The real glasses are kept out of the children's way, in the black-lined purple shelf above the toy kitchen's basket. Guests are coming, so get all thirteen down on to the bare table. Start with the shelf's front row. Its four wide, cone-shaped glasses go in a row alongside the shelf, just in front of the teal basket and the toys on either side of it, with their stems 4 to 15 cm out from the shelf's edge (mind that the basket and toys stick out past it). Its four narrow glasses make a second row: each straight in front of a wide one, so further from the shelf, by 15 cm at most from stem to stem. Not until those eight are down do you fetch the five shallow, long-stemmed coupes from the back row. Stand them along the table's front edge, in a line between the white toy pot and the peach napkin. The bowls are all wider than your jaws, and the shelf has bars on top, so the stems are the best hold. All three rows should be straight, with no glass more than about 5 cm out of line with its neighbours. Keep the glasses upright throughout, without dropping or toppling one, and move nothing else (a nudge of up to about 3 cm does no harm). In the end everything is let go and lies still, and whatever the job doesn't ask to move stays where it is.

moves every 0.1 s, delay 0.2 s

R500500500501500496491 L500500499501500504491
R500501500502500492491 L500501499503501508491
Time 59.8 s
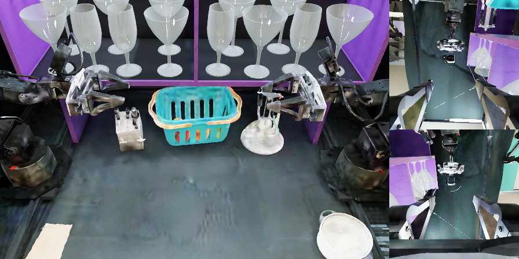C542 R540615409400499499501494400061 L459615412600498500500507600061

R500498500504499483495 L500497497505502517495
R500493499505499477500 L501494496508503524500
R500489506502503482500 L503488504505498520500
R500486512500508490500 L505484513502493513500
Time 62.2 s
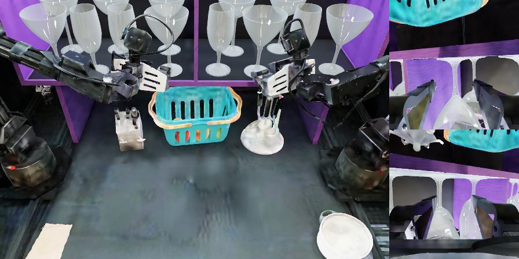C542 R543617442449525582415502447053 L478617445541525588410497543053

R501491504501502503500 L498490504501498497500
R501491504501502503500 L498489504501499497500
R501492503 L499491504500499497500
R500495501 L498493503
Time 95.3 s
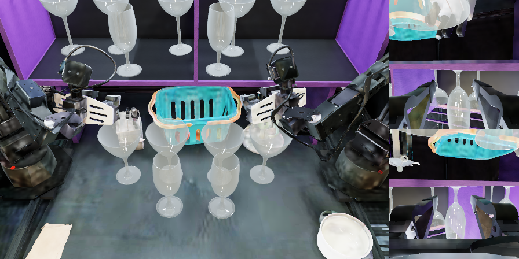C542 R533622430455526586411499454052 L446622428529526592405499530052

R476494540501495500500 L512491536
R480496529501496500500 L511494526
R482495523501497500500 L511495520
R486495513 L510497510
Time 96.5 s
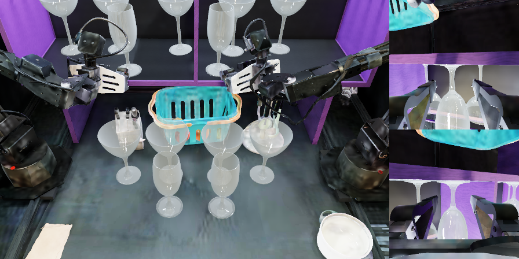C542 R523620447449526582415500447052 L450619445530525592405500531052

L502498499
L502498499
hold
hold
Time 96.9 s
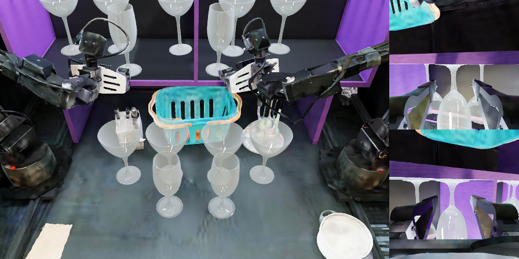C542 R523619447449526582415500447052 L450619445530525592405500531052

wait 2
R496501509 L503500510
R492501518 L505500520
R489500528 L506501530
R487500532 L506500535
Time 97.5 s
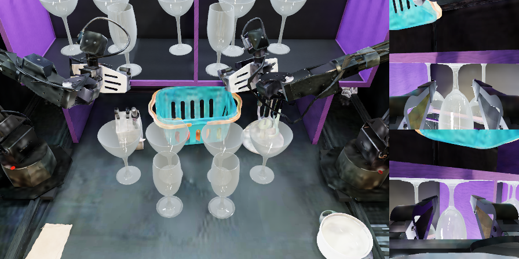C542 R521620450449526582415500447052 L452619447531525592405500532052

R488500527 L506501529
R490499520 L505501523
R494499510500499500460 L503500512500499501460
R498499503500499500460 L501500506500499501460
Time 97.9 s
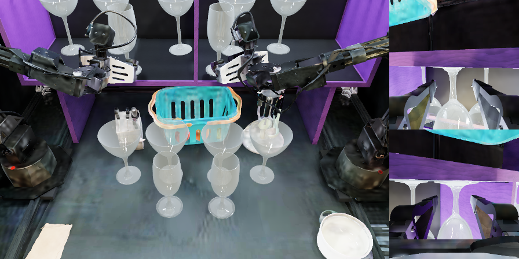C542 R517620460450526582415500448052 L454619457530525592405500531052

R499499500500499500462 L500499502500499500462
R500499500500500500482 L499500502499499500481
R500499500500500501493 L498500502
R500499500500500501493 L498500502
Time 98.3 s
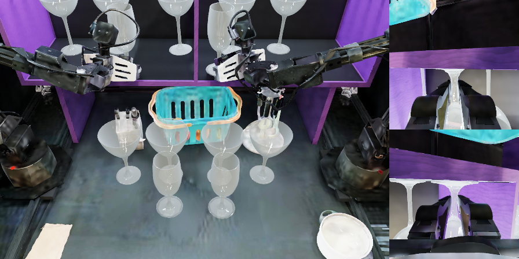C542 R516620460448526582415500447009 L454619458530526592405499531004

R500499500500500500493 L498500502
R500496500 L498497502
R500493500 L498494501
R501490500 L499490501
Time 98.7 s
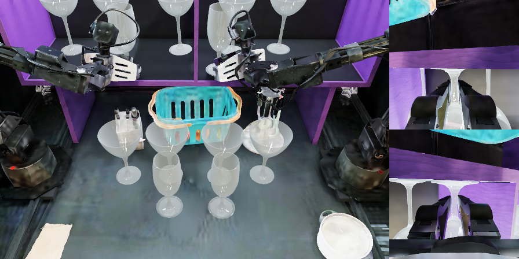C542 R516620460448526582416500446009 L454619459529526592405499531004

R501486500 L499487500
R501487500 L500489500
R502489501 L500493500
R503491501 L500495499
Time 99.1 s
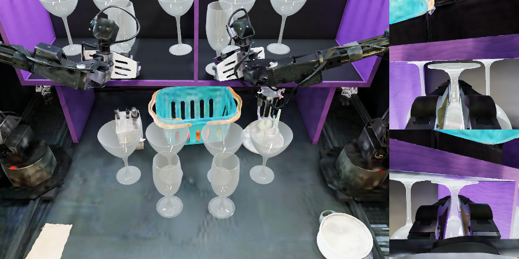C542 R516619460449527581416502446009 L454617459529527592405498530004

R503491501 L500495499
R502491500 L500495499
R502492500 L500496499
R501493500 L500497499
R501496500 L500497499
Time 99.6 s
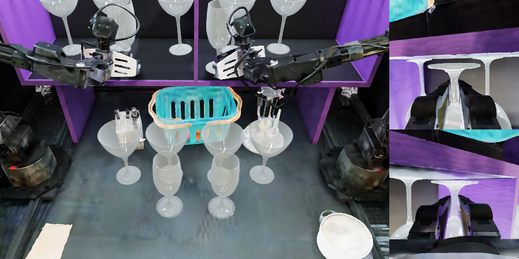C542 R516617460449527581416501446009 L454616459529527592405499530004

L501498499
hold
hold
hold
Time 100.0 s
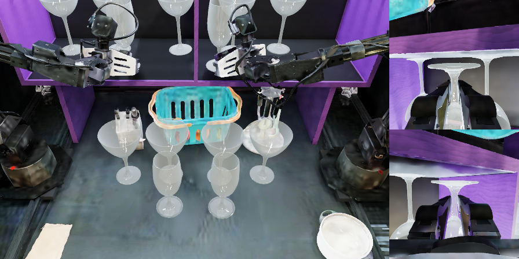C542 R517617460449526582415500447009 L454616459529527592405499530004

R503497494 L501498493500502500497
R505495487500502500493 L502496487
R509493472500503500493 L502493473500503500497
R511492458500504500493 L503490462500504500497
R514493445500504500493 L504493448500506500497
R517496439500506500493 L503496440500507500497
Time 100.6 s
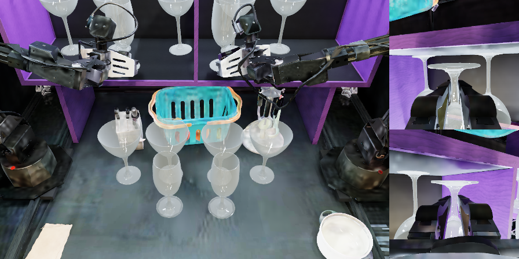C542 R521614451453526584413500451009 L455613449533525591406499534004

R520504432500507500493 L504504432499508500497
R521509427500508499493 L504510427499508500497
R521519423501508498493 L502518425500508501497
R522524423501509498493 L500522425500508501497
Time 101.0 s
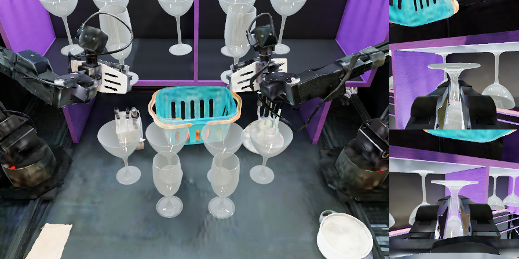C542 R528613428461526588409498460009 L457613425542525587410500544004

R523531424502509498493 L498529427500508501497
R525535427502510498493 L498534429500509501497
R524541434502510497493 L496540438500508501497
R524544442502510498493 L495543447500508501497
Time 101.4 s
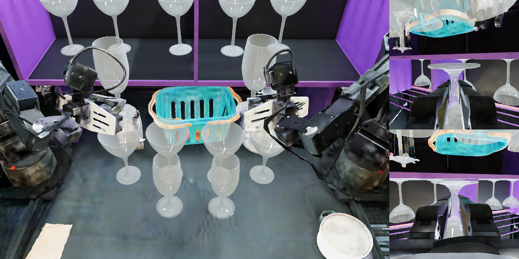C542 R536621405470526592405498469009 L457621402551525582415500553004

R521550458502511498493 L494548462500506501497
R519553470502511498493 L493551473500506501497
R518562485502513497493 L491562488501505501497
R519569494502515497493 L489571499502505501497
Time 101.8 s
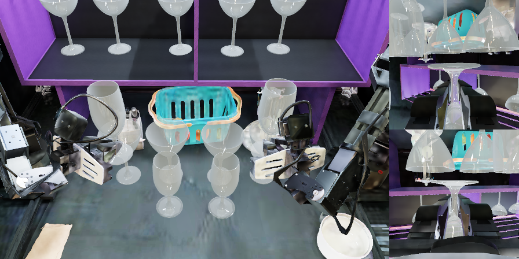C542 R543637388482526595402497482009 L457636385559526576421501561004

R518569500502515497493 L489572506502504502497
R517567503502515497493 L489568510502503502497
R514560505501513498493 L491560512502501502497
R512554505501511498493 L492552512502501502497
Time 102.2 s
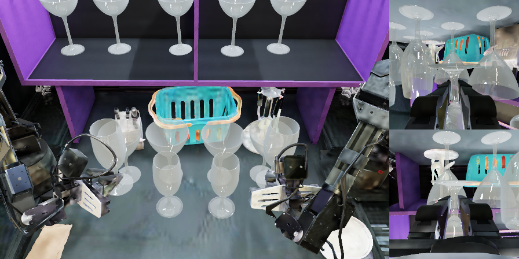C542 R548659387499525597400498499009 L455660383564526572425503566004

R509545503501507498493 L493542512503500502497
R507538503502505498493 L493534510503500502497
R506527503502503498493 L494524510503499501497
R505520503502502498493 L494517510
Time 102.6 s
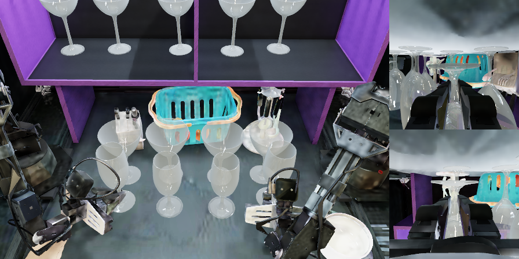C542 R550676387508526596400498509008 L454676384565526571426501568004

R505513504 L494510509
R505508503 L494506510
R505505503 L494503509
R505504504 L495502509
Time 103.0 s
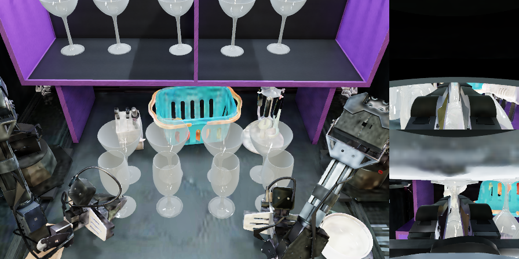C542 R550680387509526596400499509008 L454680385566526571426501568004

R505503502502501499540 L495501507501498501540
R504503500502501499540 L495501505501498501540
R505503501502501499534 L494500505501498500538
R506503502502501498514 L494500506501498501518
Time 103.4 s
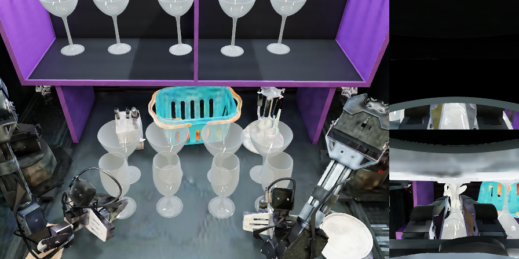C542 R550680387509526596400498510043 L454680384566526571427501568040

R506503502 L494500507501498501506
R506503502 L494500507
R506502503 L495500507
R505502503 L495500507
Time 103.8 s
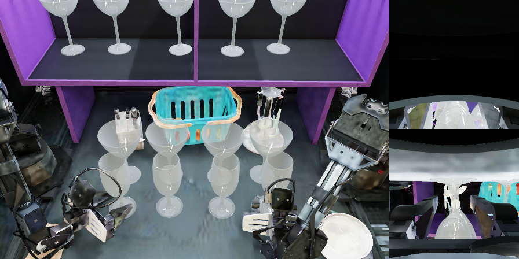C542 R550681387509526596401499510051 L454680384566526571427501568052

R504501502 L496500506
R503501502 L497499505
R502500502 L497499505
L498499503
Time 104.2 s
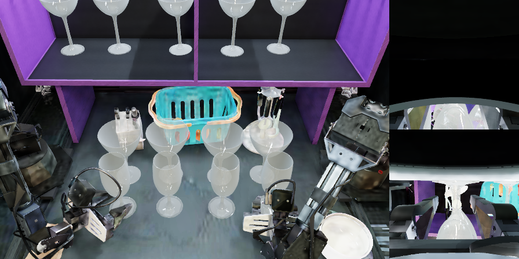C542 R551681387510525596401500511051 L453680385564526572426500567052

hold
hold
hold
hold
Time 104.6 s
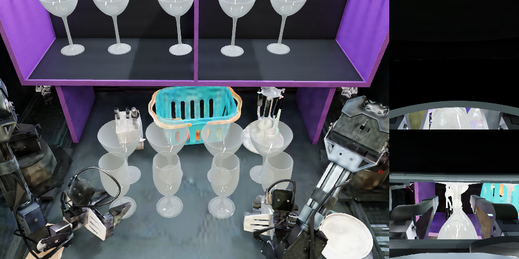C542 R551681387510524596401500511051 L452680386564526572425500566052

hold
R498497494499499500500 L496497495
R497494488498498501500 L492493490
R495486476495496501500 L484483480
R493479466493495501500 L479474472
R494467462490492502500 L478460469
R496458461489489502500 L479449470498499500500
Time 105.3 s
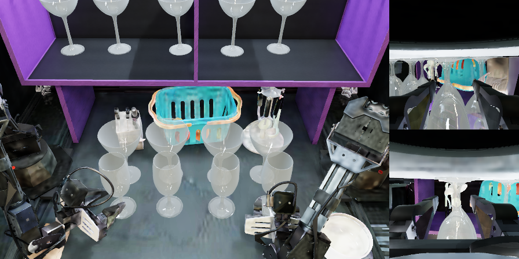C542 R551678382508526596400501508051 L447675381564525573425498567052

R500448468489487502500 L486438479
R502441475490486502500 L492430487
R503434487491486501500 L501431501
R504431497493487501500 L507435510
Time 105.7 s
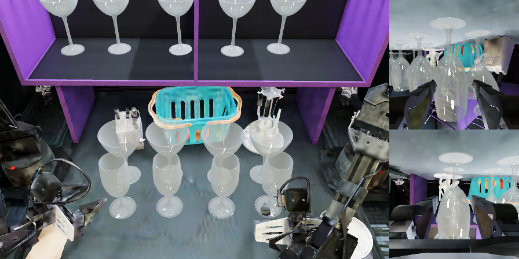C542 R551661371492537593400501491051 L441652374564526573425498566052

R503435513496490501500 L516445525497499498500
R501442522498492501500 L522452536498498498500
R496451539500494501500 L529461553499497499500
R492456551501495502500 L532467563499497499500
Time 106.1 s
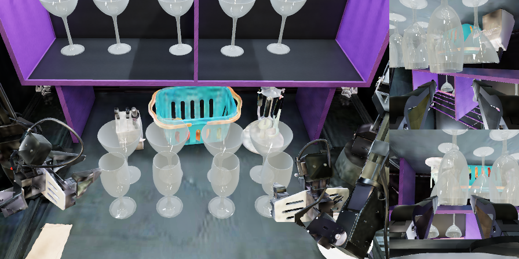C542 R552642374482541590402501480051 L444635381564527572425499566052

R486462566502496502500 L534473570
R484468573502497502500 L534476572500498498500
R483473577503497503500 L533479572
R483476578504497503500 L532482571
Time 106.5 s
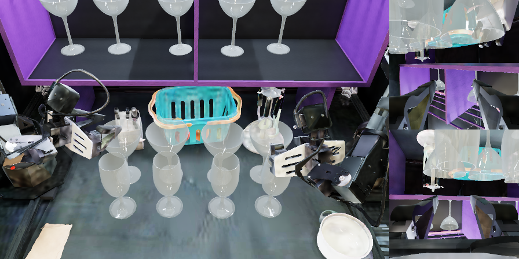C542 R548627398477538590403501474051 L455624409561528574423500564052

R483479578504496503500 L529484567
R483481578504497502500 L528485565502500499500
R484482578505497502500 L528487562
R484482578505496502500 L527487562
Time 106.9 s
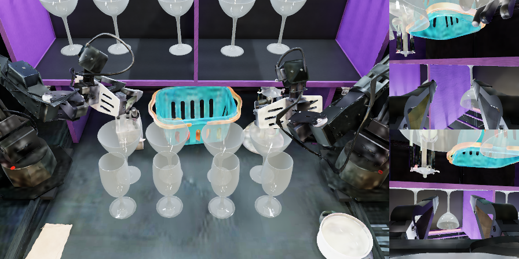C542 R543621422474534590404500472051 L463619430560528575422500563052

R484484576505496502500 L528487563
R485484574505496502500 L530483565
R486487566504497502500 L530485562
R486488559504497502500 L530486558502501498500
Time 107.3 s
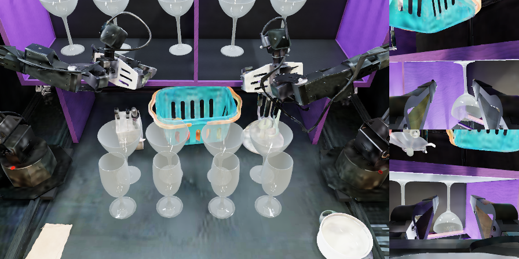C542 R537616452471529591405500469051 L471617455560529575422500562052

R487490549503497501500 L528489549502502498500
R487491542503497500500 L526491543
R487492531502497501500 L521492533
R488492525 L518492527
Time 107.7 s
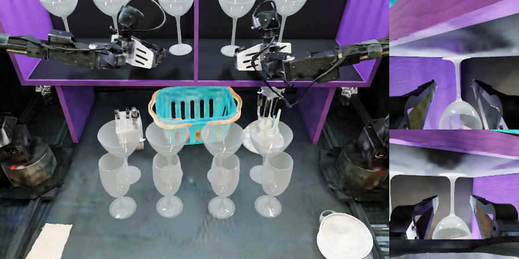C542 R535615469469527591405500468051 L478615471561528574422500563052

R490492515 L513493517
R492493507 L509492510
R493494503 L507493506
R493493501 L507493505
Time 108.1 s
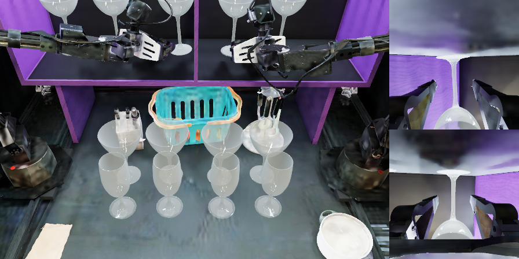C542 R534615474468527591406500467051 L480615475561528574423500563052

R493493502 L507493505
R493494501 L506494505
R495495501 L504496504
R497498501 L502497503
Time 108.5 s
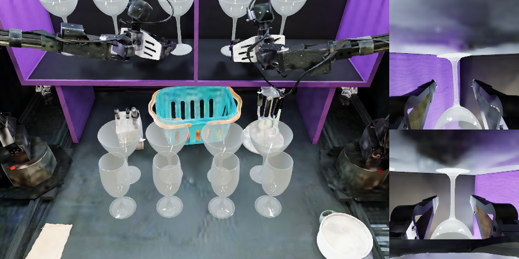C542 R533614474467526591406500466051 L481614476561527574423500564052

R498499500 L502499501
R499499500
R500500501
hold
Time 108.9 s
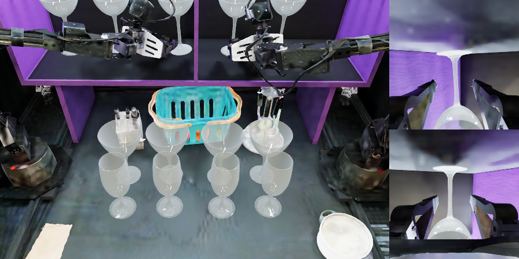C542 R532613474467526591406500466051 L481614476561527574423500564052

hold
R499500511 L505500509500500499500
R497500520 L509500518500500498500
R496500530 L514499526500500496500
R495499533 L516499530500500495500
R495499528 L515499524500500497500
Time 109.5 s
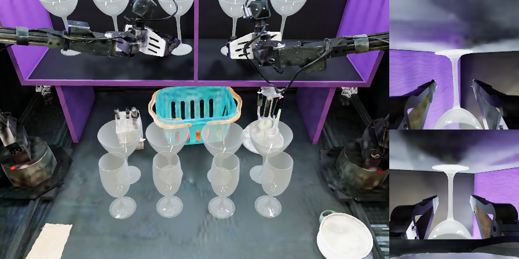C542 R531614481467526591406500466051 L485614483562525574423502564052

R495498521 L512498518
R497499511500500500460 L507498509500500499460
R498498504501499500460 L503499503500500499460
R499499500500499500463 L500498500500500499462
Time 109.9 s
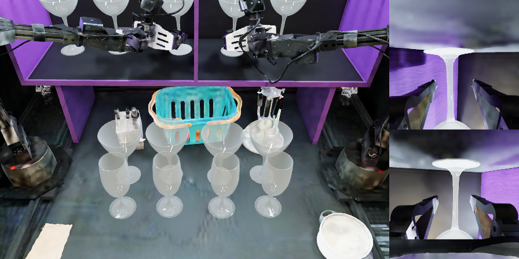C542 R530614488467526591406500466028 L489614489563524574423503564029

R499499499500500501482 L500498499499500499482
R500499500500500501493
R500499499500500500493 L499498500
R500499500500500500493
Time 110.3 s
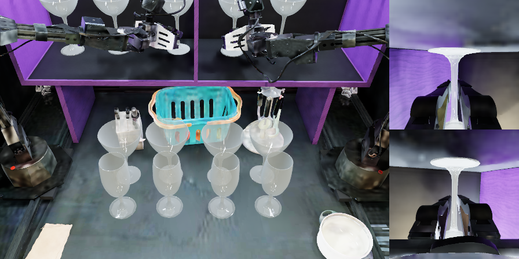C542 R529614488467526591406500465008 L489614489563524574423504564005

R500497500 L498496499
R500495500 L498491498
R500493500 L495489497500500500497
R500491500 L491487497501500502497
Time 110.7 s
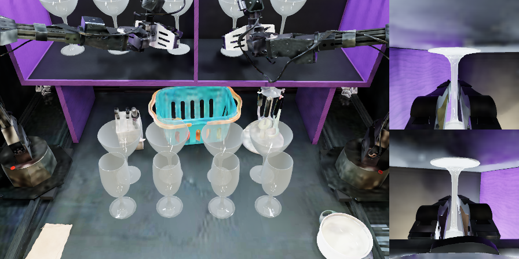C542 R529614488467526591406500466008 L489614489562525574423504564005

R500491500 L489487496501500502497
R501491500 L488487496501500502497
R501491500 L491490498
R501493500 L494492499
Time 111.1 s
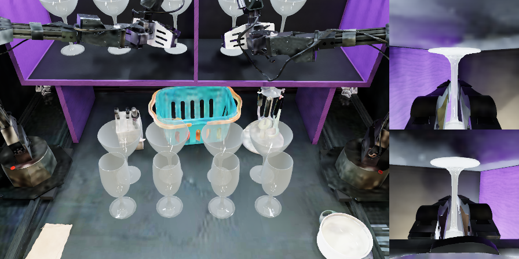C542 R529613488467527590406501465008 L487612488562528574423500564005

R502494500 L496495499
R502494500 L496494499
R501494500 L496494499
R502494500 L497495499
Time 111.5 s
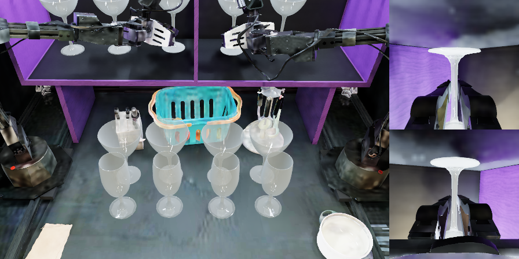C542 R529612488467527590406501465008 L486612488561528574423500564005

R502495499 L498496500
R501496499
R501497500
hold
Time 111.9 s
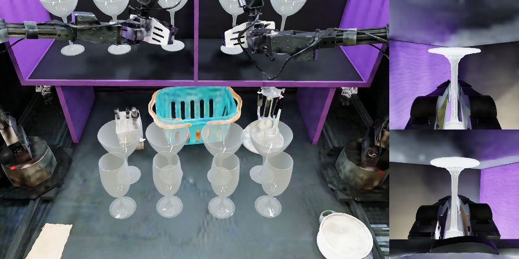C542 R529611488467526591406500466008 L485610488562527574423500564005

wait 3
R500499493 L497501493
R500499486 L494500487
R499497472 L490500472
R497500459 L490499458
